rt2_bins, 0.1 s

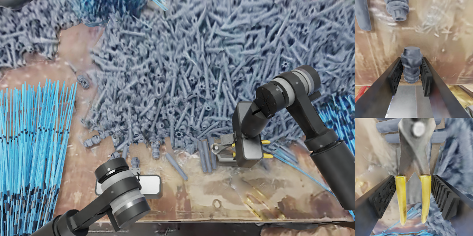R 570 -155 60, -1 1 -100, 100 1 -1, 50. L 449 120 29, 0 -1 -100, 1 -100 1, 26. Camera 348 5 746, 42 1 -91, 0 -100 -1

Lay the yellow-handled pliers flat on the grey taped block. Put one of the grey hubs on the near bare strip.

0 128 128 128 128 127 128 55 128 128 127 128 128 127 117
